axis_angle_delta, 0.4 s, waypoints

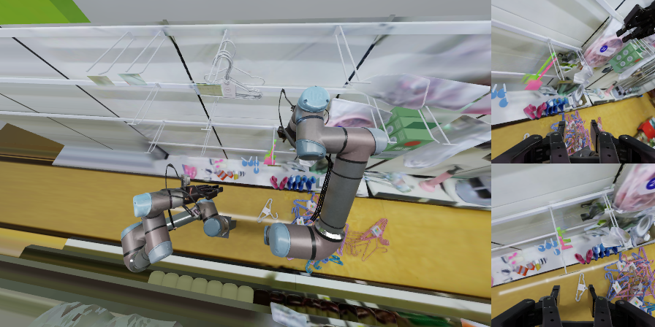R 454 -133 1304, 17 0 -99, -28 -96 -5, 41. L 200 189 1240, 39 -69 -61, -34 -73 59, 36. Camera 81 2 1898, 37 10 -92, 11 -99 -6

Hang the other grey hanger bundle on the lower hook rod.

right position: 0.0 0.0 0.0; rotation: -0.05 -0.74 -0.67 0.3; gripper: 4.1
left position: -12.7 5.6 -9.5; rotation: 0.23 0.35 -0.91 21.5; gripper: 3.7
